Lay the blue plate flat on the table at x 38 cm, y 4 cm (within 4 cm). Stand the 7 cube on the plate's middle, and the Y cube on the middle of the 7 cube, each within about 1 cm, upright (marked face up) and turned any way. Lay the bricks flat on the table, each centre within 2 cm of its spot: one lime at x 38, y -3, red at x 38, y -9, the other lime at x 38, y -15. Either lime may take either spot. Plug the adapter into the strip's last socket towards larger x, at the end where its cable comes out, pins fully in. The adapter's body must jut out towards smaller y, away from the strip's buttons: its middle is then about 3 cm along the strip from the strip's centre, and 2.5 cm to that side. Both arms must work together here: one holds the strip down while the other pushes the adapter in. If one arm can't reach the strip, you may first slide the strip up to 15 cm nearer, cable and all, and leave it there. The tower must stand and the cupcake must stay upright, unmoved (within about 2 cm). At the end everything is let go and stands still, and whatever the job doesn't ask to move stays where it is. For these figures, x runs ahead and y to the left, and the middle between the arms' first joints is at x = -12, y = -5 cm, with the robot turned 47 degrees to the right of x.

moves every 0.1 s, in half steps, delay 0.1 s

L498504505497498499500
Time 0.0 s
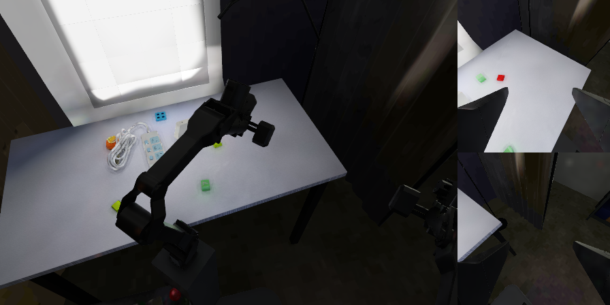C551 R622649326544565562583497445087 L518652398540568562584500446087

L497516520491490500500
L491532542482480501500
L485550561470470500500
L475566575463460500500
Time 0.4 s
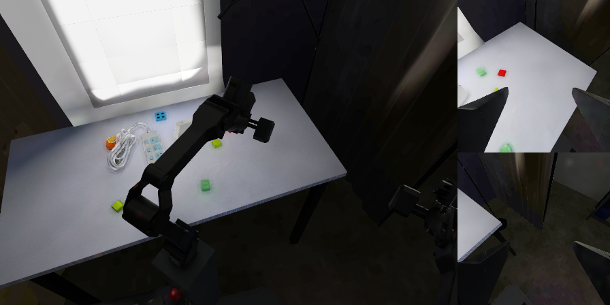C551 R622649326544565562583497445086 L517657404534573559589496454087

L466582584462452501500
L457596588460446501500
L446606584460442501500
L438614577460442501500
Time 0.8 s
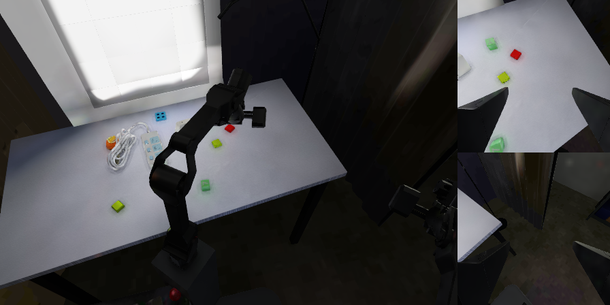C551 R622649326544565562583497445086 L507677423513589543599488495087

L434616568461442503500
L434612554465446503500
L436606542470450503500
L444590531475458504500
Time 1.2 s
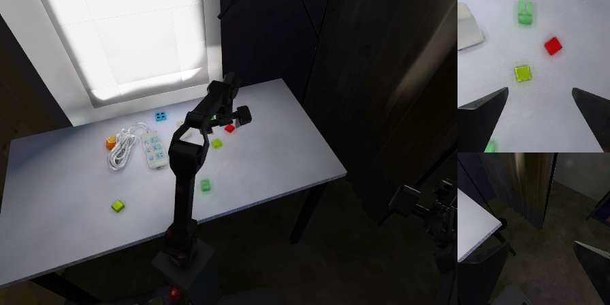C551 R622649326544565562583497445086 L495698433499597524595493531087

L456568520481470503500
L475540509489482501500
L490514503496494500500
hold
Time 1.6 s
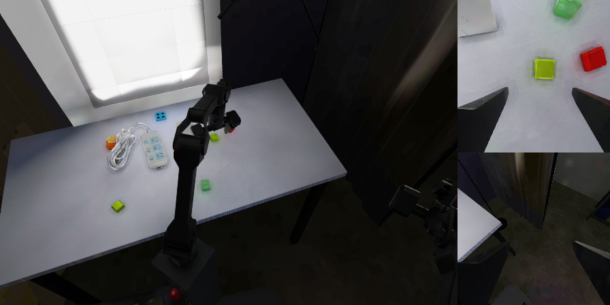C551 R622649326544565562583497445086 L487710436494599512588500548087

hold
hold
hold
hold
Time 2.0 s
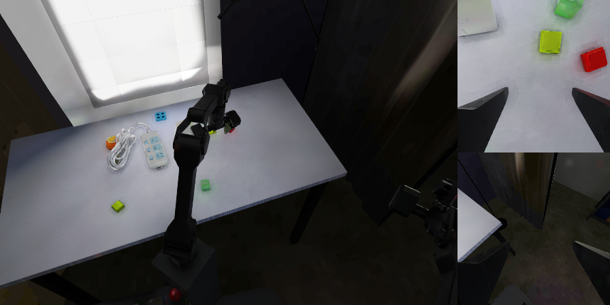C551 R622649326544565562583497445086 L487710436494599511588500548087

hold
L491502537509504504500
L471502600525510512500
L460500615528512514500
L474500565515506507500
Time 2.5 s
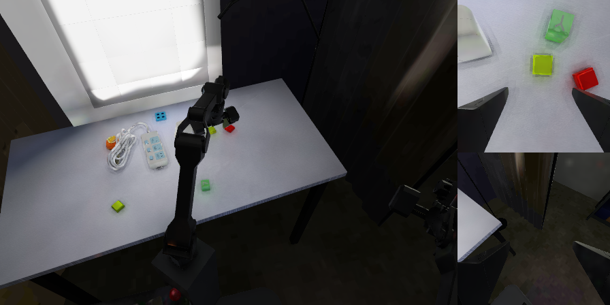C551 R622649326544565562583497445086 L482711451489596524590500543087

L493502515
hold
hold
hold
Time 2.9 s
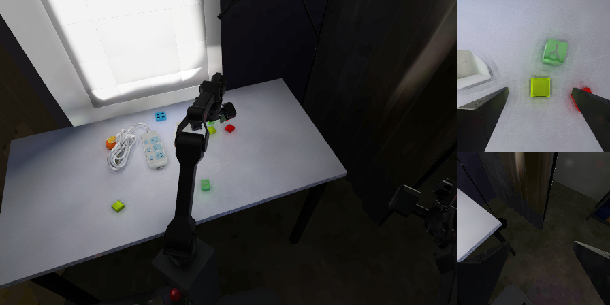C551 R622649326544565562583497445086 L482711453489596525591499542087

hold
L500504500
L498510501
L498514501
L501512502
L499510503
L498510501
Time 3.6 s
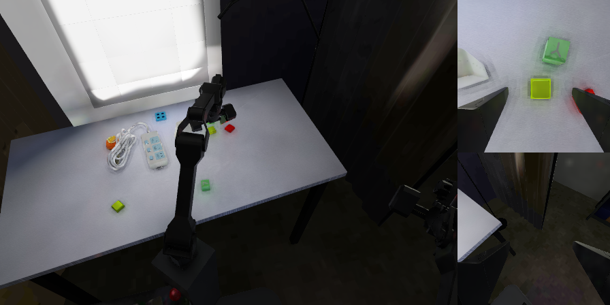C551 R622649326544565562583497444086 L482713453489596525591499542087

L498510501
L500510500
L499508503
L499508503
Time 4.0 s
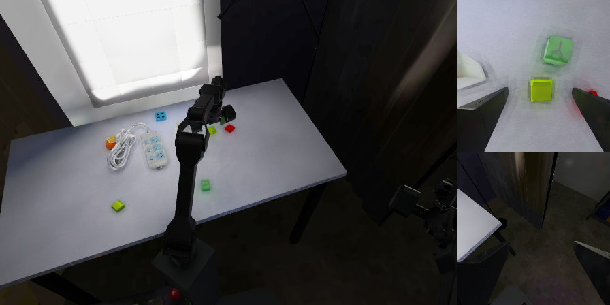C551 R622649326544565562583497444086 L481715454489596525590500543087

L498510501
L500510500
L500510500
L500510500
